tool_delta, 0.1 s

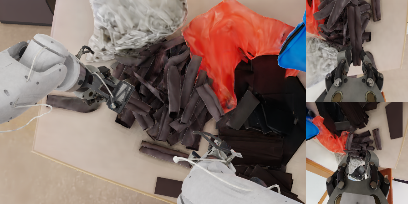R 131 915 111, 14 90 41, -66 40 -64, 48. L -105 962 264, 48 88 0, -49 27 -83, 23. Camera 1123, 0 97 24, 100 0 0

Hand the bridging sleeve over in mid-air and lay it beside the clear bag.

R533454495494510510501 L437519486505494480477
